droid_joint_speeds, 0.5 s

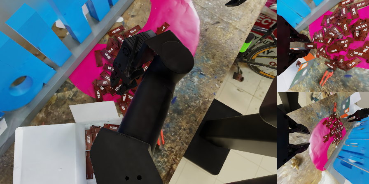R joints 41 -29 -38 -151 0 52 70, 273 -304 150, 43 46 -78, 73 -68 0, 40. L joints -93 42 -113 -120 -25 61 -87, 444 224 129, 17 35 -92, -92 39 -2, 27. Camera 305 315 753, 10 -18 -98, -85 -53 1

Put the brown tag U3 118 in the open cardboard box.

[-1.87, -0.86, 2.30, -0.05, 0.01, 1.00, -0.30, 0.62, -0.37, 0.60, 0.15, -0.51, 0.13, -0.37, -0.20, 1.00]
